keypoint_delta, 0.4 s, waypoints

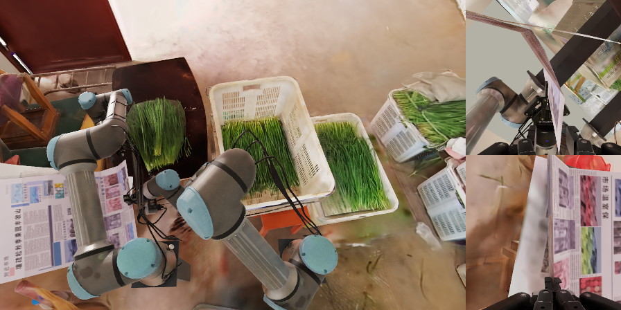R -422 1090 340, -69 72 -5, -68 -67 -29, 3. L -509 1064 536, 51 -3 -86, 64 68 36, 37. Camera 1248, 2 88 47, 100 -2 0

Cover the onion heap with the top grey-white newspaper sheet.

R500500500497497499503503502 L444372392550542574590517554
